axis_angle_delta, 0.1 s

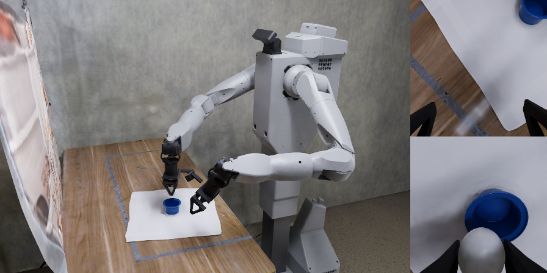R 649 153 97, 0 0 -100, 39 92 0, 44. L 606 403 152, 37 -38 -85, -71 -70 0, 89. Base. Head 0 50. Camera 992 1611 904, -31 -89 -34, -95 33 0

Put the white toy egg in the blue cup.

right position: 0.2 0.6 0.1; rotation: 0.19 -0.01 -0.98 0.7; gripper: 3.3
left position: -0.3 -0.3 -0.5; rotation: -0.29 0.85 -0.44 0.6; gripper: 9.0
base: 0.0 0.0 0.0
